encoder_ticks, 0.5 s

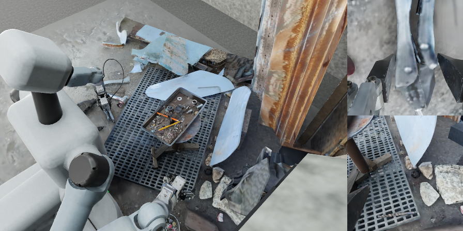R joints -121 70 70 136 28 -29 -29, 303 -329 364, 79 22 -57, 26 -97 -2, 101. L joints 36 -40 20 -43 29 -32 51, 379 504 6, -2 -15 -99, -95 30 -3, 48. Camera -64 -626 1466, 41 43 -80, 74 -67 2
670,2839,2847,3590,2372,1723,1714,101,2456,1592,2276,1560,2383,1688,2633,48

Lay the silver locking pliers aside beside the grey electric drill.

670,2839,2847,3590,2372,1723,1714,101,2447,1569,2285,1606,2404,1672,2611,4
